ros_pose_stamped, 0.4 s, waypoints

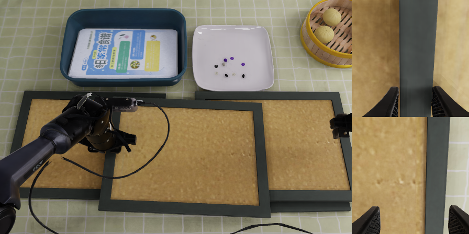R 316 -412 110, 8 1 -100, 2 -100 -1, 54. L 280 161 65, 5 -2 -100, -1 -100 2, 26. Camera 3 -7 866, 41 1 -91, 2 -100 0
right_pose: {position: {x: 0.3156, y: -0.4119, z: 0.1098}, orientation: {x: -0.999, y: -0.008, z: -0.038, w: 0.006}}
right_gripper: {position: 0.0540}
left_pose: {position: {x: 0.2801, y: 0.1614, z: 0.0648}, orientation: {x: 1.000, y: -0.007, z: 0.025, w: 0.008}}
left_gripper: {position: 0.0258}

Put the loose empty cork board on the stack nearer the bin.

right_pose: {position: {x: 0.3156, y: -0.4119, z: 0.1100}, orientation: {x: -0.999, y: -0.008, z: -0.039, w: 0.006}}
right_gripper: {position: 0.0544}
left_pose: {position: {x: 0.2863, y: 0.2244, z: 0.0759}, orientation: {x: 0.998, y: 0.004, z: 0.045, w: 0.034}}
left_gripper: {position: 0.0000}
